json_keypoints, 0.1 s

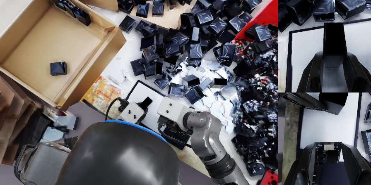R 188 -62 80, 6 48 -88, 99 -14 -1, 34. L 196 23 32, 77 -36 -53, -43 -90 0, 23. Camera 94 3 760, 20 6 -98, 31 -95 0
{"right": {"points": [180.8, -119.4, 184.7, 161.1, -58.4, 79.7, 215.1, -65.8, 79.4]}, "left": {"points": [103.5, 66.4, 94.7, 186.5, 3.1, 31.7, 205.0, 42.3, 31.6]}}

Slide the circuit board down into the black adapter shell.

{"right": {"points": [168.1, -134.2, 187.7, 171.8, -39.0, 111.4, 214.5, -50.5, 112.0]}, "left": {"points": [103.6, 66.4, 94.8, 190.0, 10.3, 31.7, 201.6, 34.8, 31.7]}}
